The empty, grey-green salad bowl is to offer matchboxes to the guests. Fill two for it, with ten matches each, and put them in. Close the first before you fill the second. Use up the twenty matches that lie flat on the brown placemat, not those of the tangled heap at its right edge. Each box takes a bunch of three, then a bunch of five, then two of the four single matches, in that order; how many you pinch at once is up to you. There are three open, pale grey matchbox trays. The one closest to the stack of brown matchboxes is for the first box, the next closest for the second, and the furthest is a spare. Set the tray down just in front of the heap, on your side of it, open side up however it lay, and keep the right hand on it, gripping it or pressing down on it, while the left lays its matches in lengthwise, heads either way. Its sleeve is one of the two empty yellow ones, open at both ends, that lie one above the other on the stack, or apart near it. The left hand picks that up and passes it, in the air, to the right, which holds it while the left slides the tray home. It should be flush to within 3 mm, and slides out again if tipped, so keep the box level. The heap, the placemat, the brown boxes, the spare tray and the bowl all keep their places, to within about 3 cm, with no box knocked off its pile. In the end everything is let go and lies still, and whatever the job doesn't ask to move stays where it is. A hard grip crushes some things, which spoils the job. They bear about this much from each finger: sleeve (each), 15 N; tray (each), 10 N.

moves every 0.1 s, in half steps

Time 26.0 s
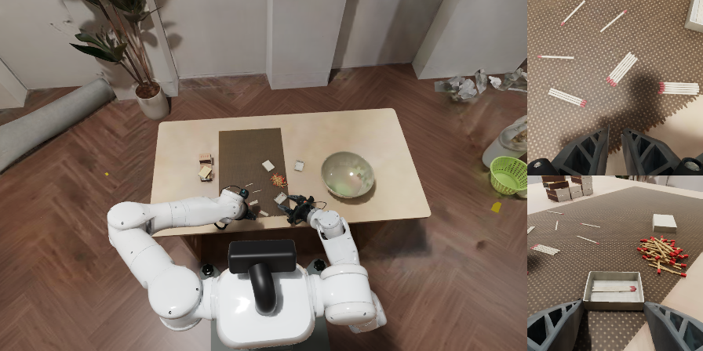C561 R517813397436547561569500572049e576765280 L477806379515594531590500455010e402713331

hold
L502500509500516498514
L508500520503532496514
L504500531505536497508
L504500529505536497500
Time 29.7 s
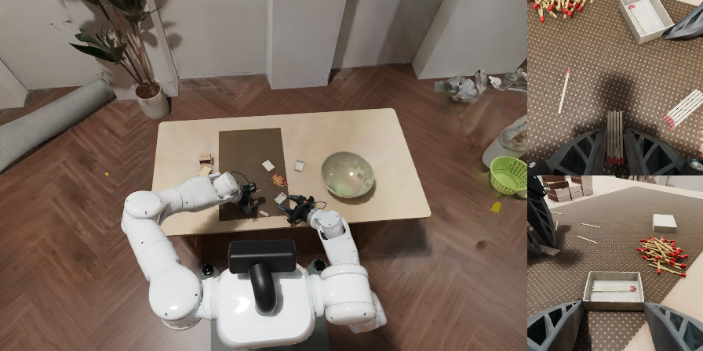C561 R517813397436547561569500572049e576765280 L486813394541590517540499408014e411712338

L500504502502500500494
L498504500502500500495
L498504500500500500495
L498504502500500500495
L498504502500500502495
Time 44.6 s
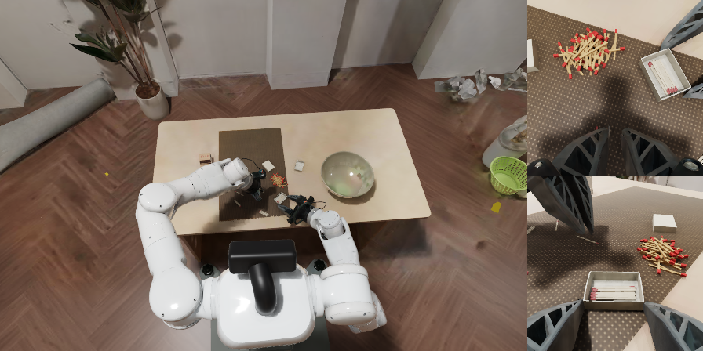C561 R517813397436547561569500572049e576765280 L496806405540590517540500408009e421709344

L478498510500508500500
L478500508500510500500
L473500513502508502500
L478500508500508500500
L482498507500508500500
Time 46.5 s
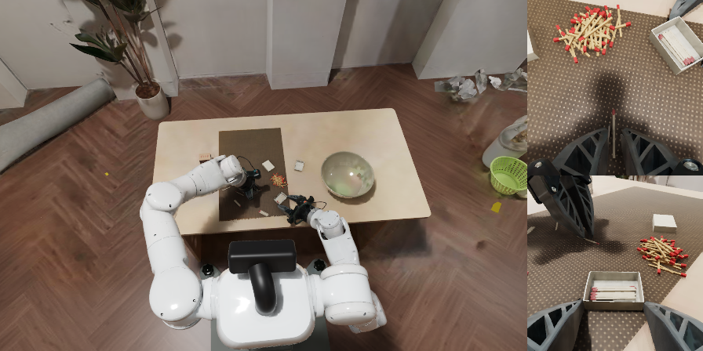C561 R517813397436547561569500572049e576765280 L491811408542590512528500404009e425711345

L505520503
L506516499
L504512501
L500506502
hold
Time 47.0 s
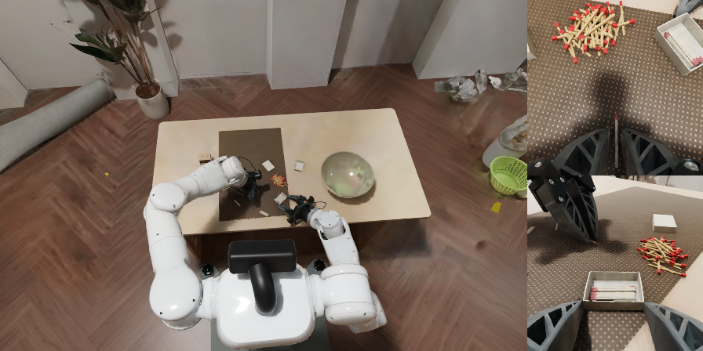C561 R517813397436547561569500572049e576765280 L492813408542590512528500404009e426712346

L500504498500500500495
L500504498500500500495
L498504500500500500495
L498504500
L498504500
L498504500
L500476490500498500505
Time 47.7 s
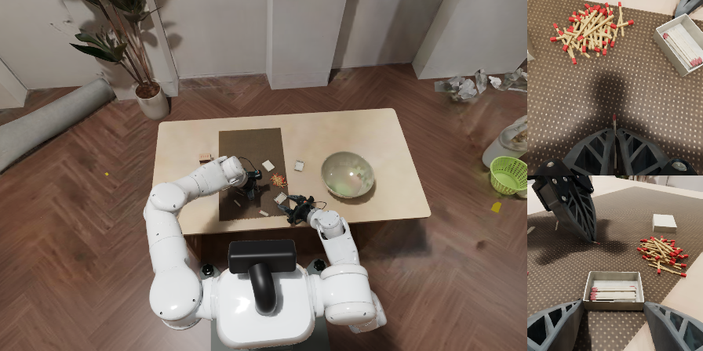C561 R517813397436547561569500572049e576765280 L492813408542590512528500404000e426712346

L502450482
L504454489
L504478501
L500496500
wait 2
L528494492500484500508
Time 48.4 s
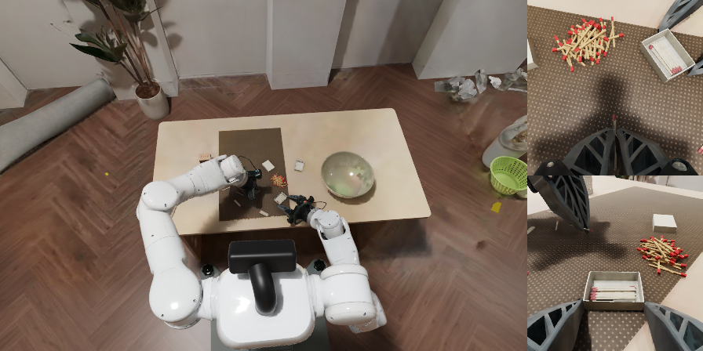C561 R517813397436547561569500572049e576765280 L492807406541590514531500405000e423709345

L557492483500468500500
L578492471498466498500
L578494469498464498500
L576494471498466498500
L567494471498472498500
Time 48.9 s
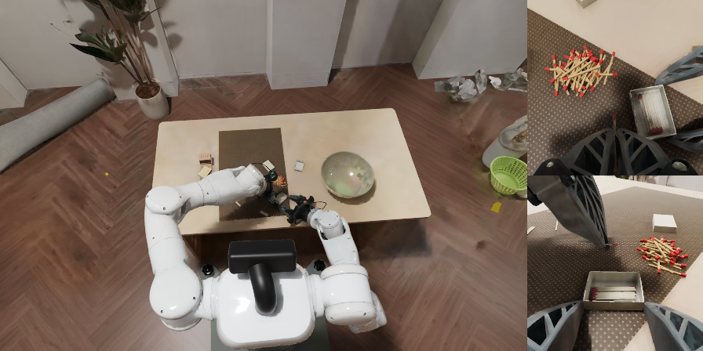C561 R517813397436547561569500572049e576765280 L506806402534590526558501419001e425715344

L554496479498480498500
L541506482498486498500
L531512488498488498500
L527514489498488498500
L522512492500490498500
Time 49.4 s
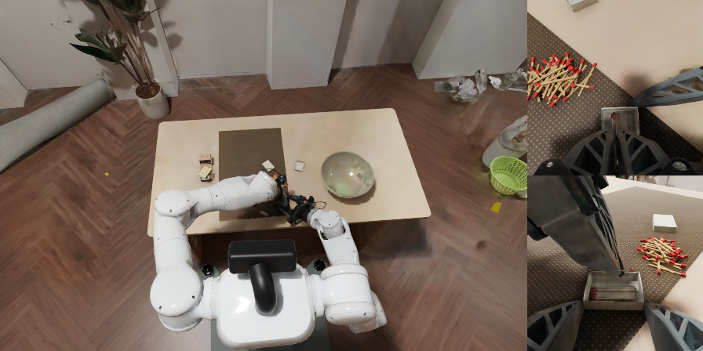C561 R517813397436547561569500572049e576765280 L515807399531590531570500429001e430722344

L515508495
L507508497
L504510501e507494504
L502514500e509494504
L502514500
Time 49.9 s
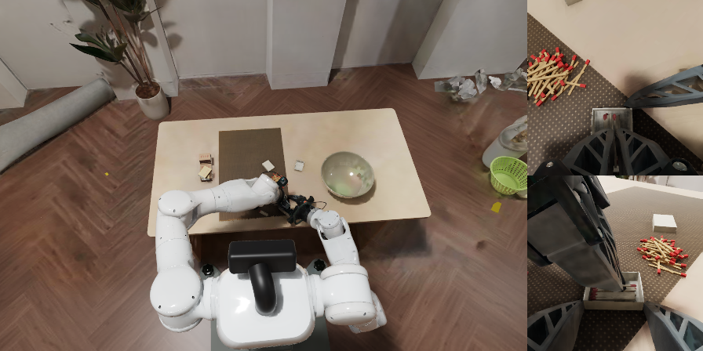C561 R517813397436547561569500572049e576765280 L517810398531590531571500430001e432722345

L502510502
L504506499
L502502498
hold
hold
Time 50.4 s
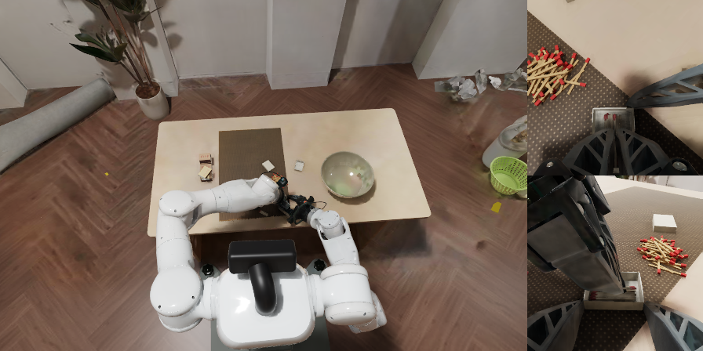C561 R517813397436547561569500572049e576765280 L517811398531590531572500430001e432723345

L502500500500500500514
L502500500500500500510
L502500500500500500505
hold
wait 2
L492476500
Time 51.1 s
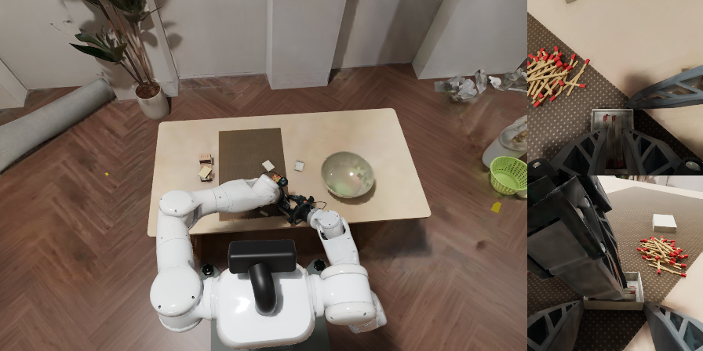C561 R517813397436547561569500572049e576765280 L517811398531590531571500430011e432722344

L483450503502498498500
L456454515507496497538
L435476517507494495538
L423490515507494495524
L426490513507494495506
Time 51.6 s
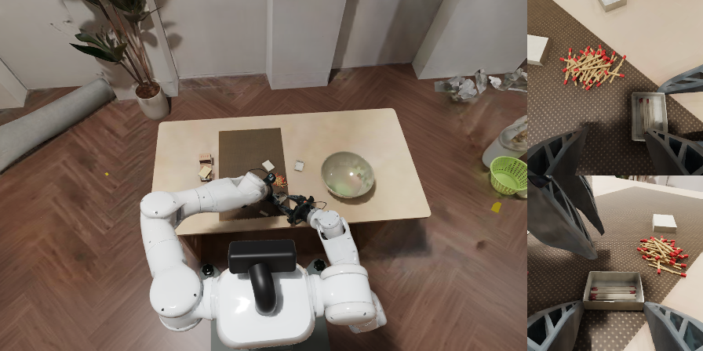C561 R517813397436547561569500572049e576765280 L504804401533587537574501433047e420719341

L426490513507494495500
L426490513505494495500
L424490513505494495500
L425488517507494495500e445502460
L425490515507494495500e447504458
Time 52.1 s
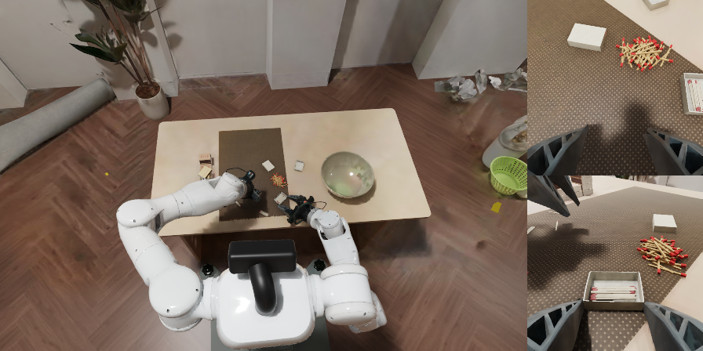C561 R517813397436547561569500572049e576765280 L486801405535583544577501436047e406716333

L426492511505492495500
L426492511507492495500
L428490513507494495500
L426492511507494495500
L424490513507494495500
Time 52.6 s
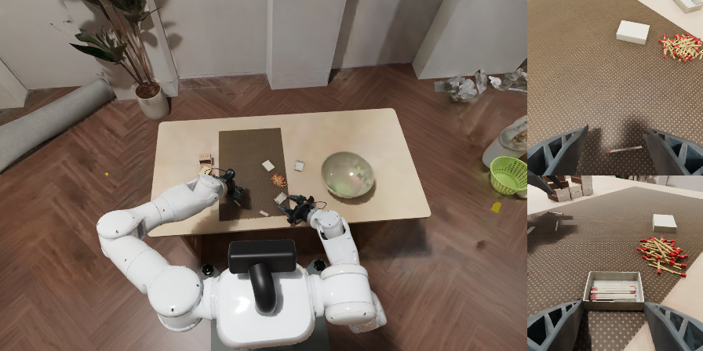C561 R517813397436547561569500572049e576765280 L469799408536579550580501440047e396715324

L424490513507494495500
L423490515507492495500
L421490516507492495500e472500459
L421492514507492495500e476502460
L421492514507492495500
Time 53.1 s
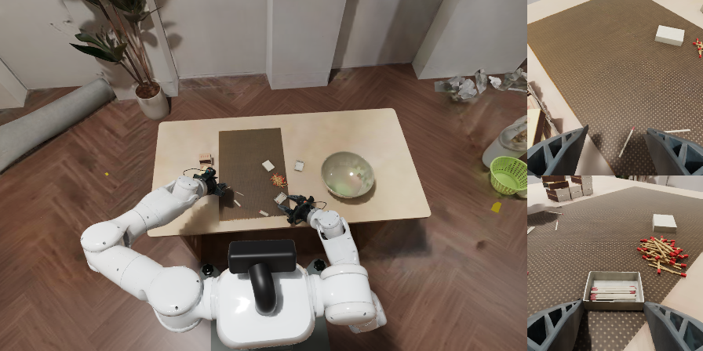C561 R517813397436547561569500572049e576765280 L452797411537574556583501444047e389714315

L424492513505494495500
L428492513505494495500
L449494510504494499500
L460496508504496499500
L464494507505496497500
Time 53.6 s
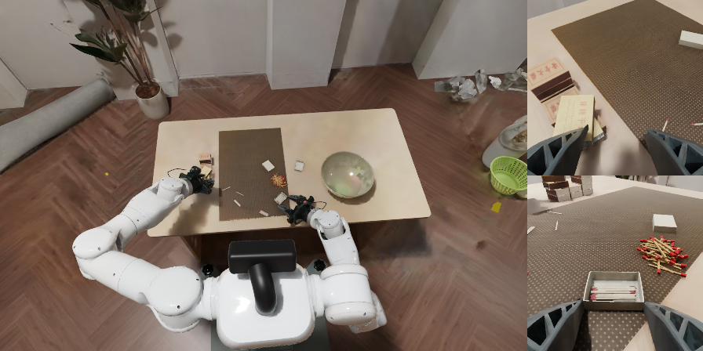C561 R517813397436547561569500572049e576765280 L438795414538569561585500448047e386712310

L458496507502496498500
L468496506502496498500
L474494507
L479496504
L481496504502498498500
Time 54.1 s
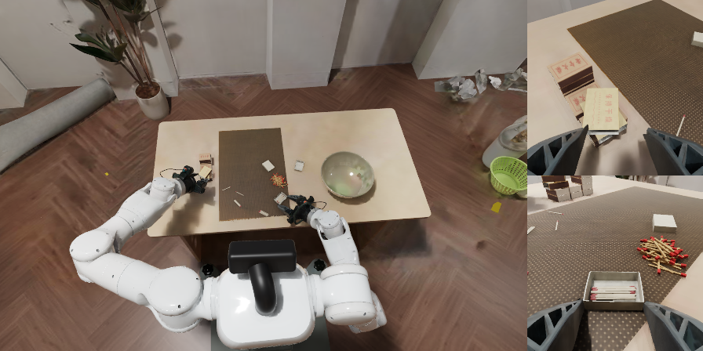C561 R517813397436547561569500572049e576765280 L432794415537568563586500449047e385712308

L481496504
L481498504
L481498504
L487496503
L494496501
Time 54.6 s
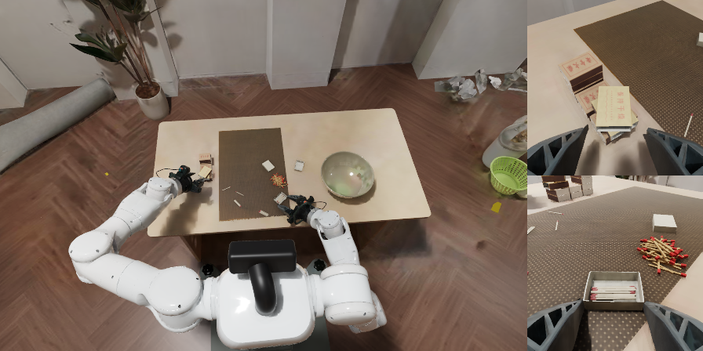C561 R517813397436547561569500572049e576765280 L429794415537568563586499450047e385711308

L498496502e497506493
L498496502
hold
L496500497
hold
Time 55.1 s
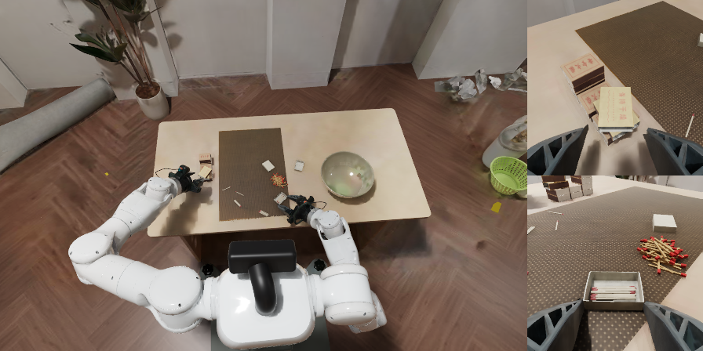C561 R517813397436547561569500572049e576765280 L428794415537567564587500450047e385712307

hold
hold
hold
hold
L510520519
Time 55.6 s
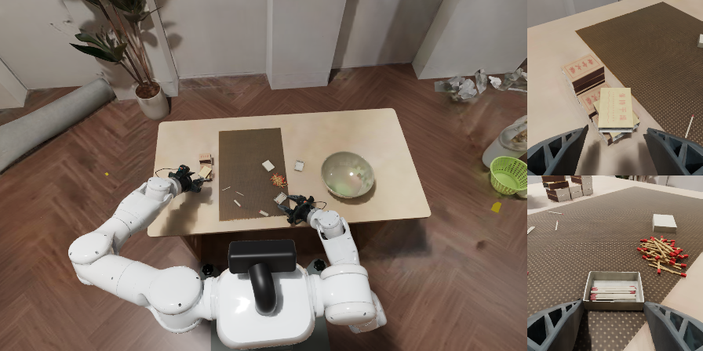C561 R517813397436547561569500572049e576765280 L428794416537567564587500450047e385713308

L520536533
L525538536
L514526521
L509518514
L510516512
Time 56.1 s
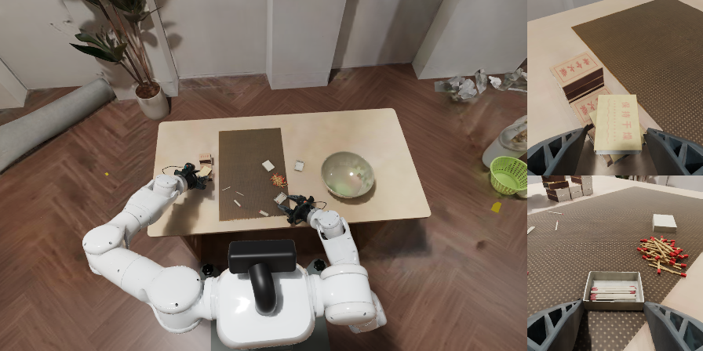C561 R517813397436547561569500572049e576765280 L432800422537567564587500450047e389716314

L508512510
L505508507
L501504504502500498495
L504502501502502498495
L502502498500500500495
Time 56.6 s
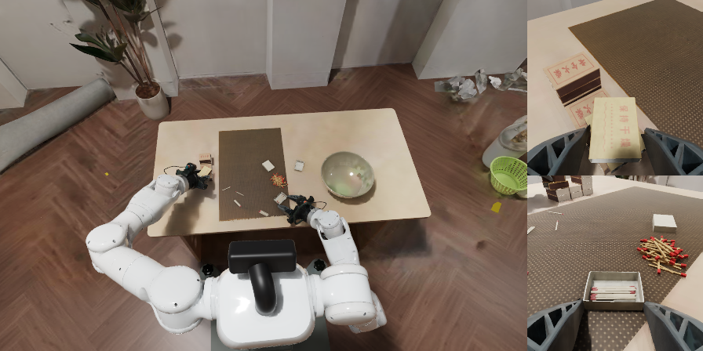C561 R517813397436547561569500572049e576765280 L433802423538567564586500449043e391718316

L500502502500500500495
L500500502500500500495
L500500500500500500495
L502500500500500500495
L502500500500500500495
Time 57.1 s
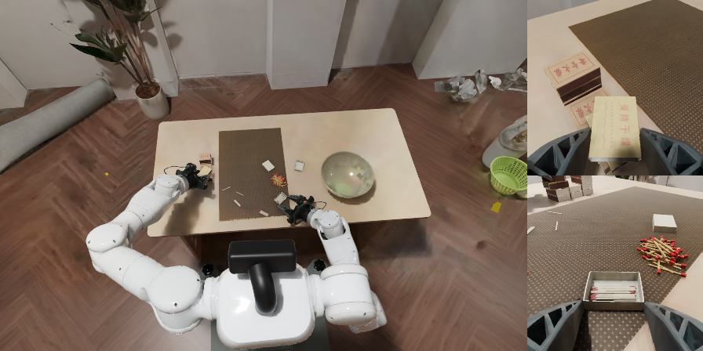C561 R517813397436547561569500572049e576765280 L433802423538567564586500449037e391718316

hold
hold
hold
L500476500500500500508
L500452500
L497458504
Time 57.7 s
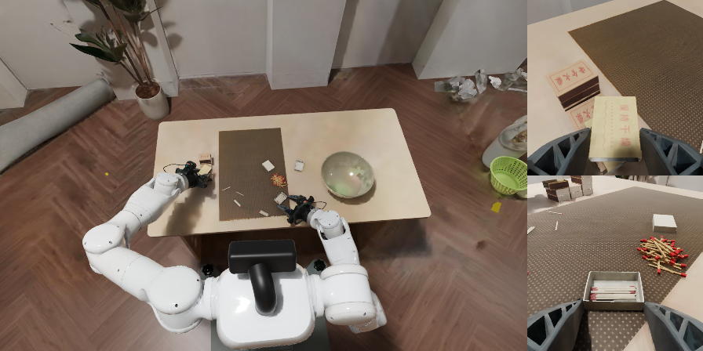C561 R517813397436547561569500572049e576765280 L433797423538567564586500449037e390716315

L497480505
L496498499
hold
hold
hold
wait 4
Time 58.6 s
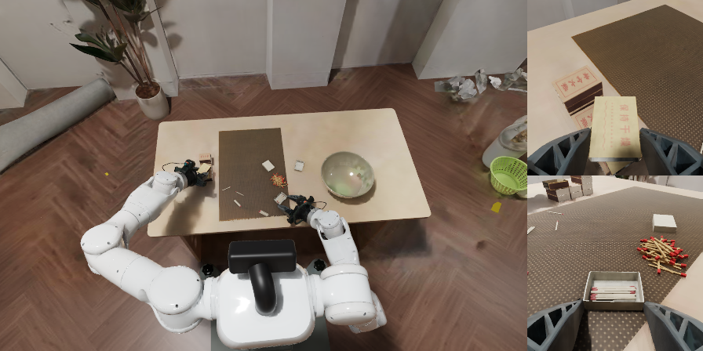C561 R517813397436547561569500572049e576765280 L433796423538567564586500450037e389715314

R500500500500500500514 L530502492500508500500
R500500500500500500509 L560502486500516500500
L579502482500520500500
L553502489500514500500
R514484493498496498500 L552502486500514500500
